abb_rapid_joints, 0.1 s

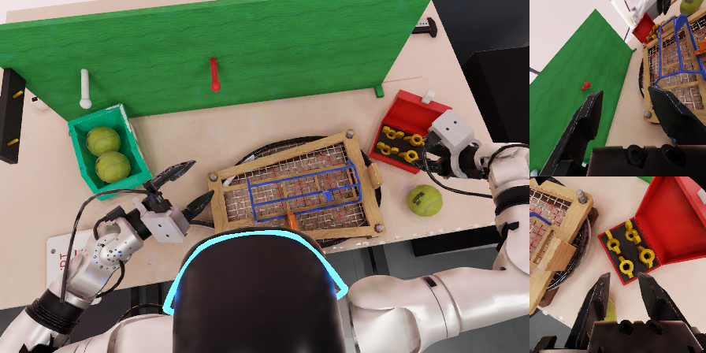R joints -38 -97 55 24 63 16 51, 266 -353 73, 44 28 -85, 54 -84 0, 38. L joints 13 76 1 -40 -18 -12 -14, 233 85 172, 57 -80 -16, -64 -31 -70, 58. Camera 59 -4 692, 31 -4 -95, -11 -99 0
T_ROB_R: MoveAbsJ [-38.0,-96.6,55.4,24.1,63.2,15.9,51.3], vmax, fine, tool0;
T_ROB_R: g_MoveTo 37.9;
T_ROB_L: MoveAbsJ [12.9,75.7,0.8,-39.8,-18.0,-11.5,-14.1], vmax, fine, tool0;
T_ROB_L: g_MoveTo 57.6;

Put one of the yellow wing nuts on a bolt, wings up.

T_ROB_R: MoveAbsJ [-36.0,-95.4,53.2,28.0,63.2,15.7,52.3], vmax, fine, tool0;
T_ROB_R: g_MoveTo 37.4;
T_ROB_L: MoveAbsJ [11.2,74.6,-1.4,-41.9,-15.6,-9.4,-11.8], vmax, fine, tool0;
T_ROB_L: g_MoveTo 58.0;
